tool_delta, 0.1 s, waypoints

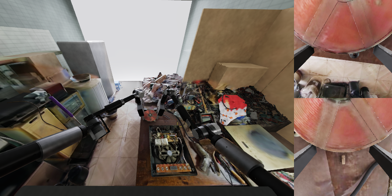R 113 654 588, -18 98 1, 8 0 100, 74. L -36 656 585, 19 98 2, 13 -1 -99, 81. Base. Camera 691, 1 59 81, 100 -1 0

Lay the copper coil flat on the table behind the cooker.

R498501514500500500501 L497499514500500500499 B500500499
